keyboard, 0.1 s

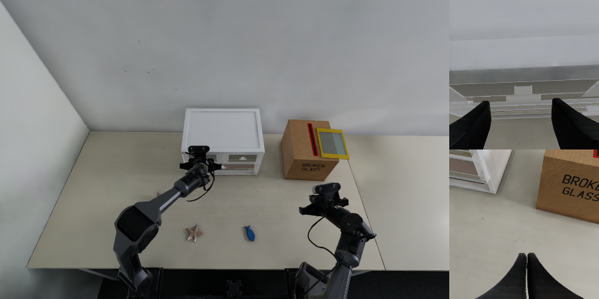R 327 795 339, -15 71 68, 98 1 21, 0. L -85 872 537, -3 71 70, 100 3 1, 51. Camera 1055, 1 82 57, 100 -2 0

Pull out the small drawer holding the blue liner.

-
